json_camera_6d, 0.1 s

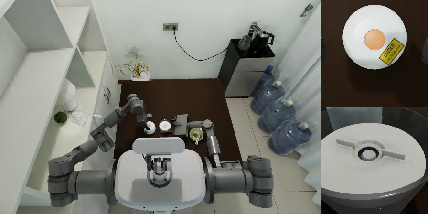R 39 150 1422, -89 11 44, 17 -82 55, 88. L -93 115 1363, 23 53 82, 9 82 -56, 89. Camera 1306, -2 -56 -83
{"right": {"position": [0.039, 0.150, 1.422], "rotation": [-0.418, -0.564, -0.712, 0.166, -0.818, 0.551], "gripper": 0.088}, "left": {"position": [-0.093, 0.115, 1.363], "rotation": [0.969, -0.205, -0.136, 0.095, 0.822, -0.561], "gripper": 0.089}}

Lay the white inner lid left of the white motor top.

{"right": {"position": [0.039, 0.150, 1.422], "rotation": [-0.418, -0.564, -0.712, 0.165, -0.818, 0.551], "gripper": 0.082}, "left": {"position": [-0.055, 0.111, 1.354], "rotation": [0.910, -0.408, 0.076, 0.382, 0.751, -0.538], "gripper": 0.081}}
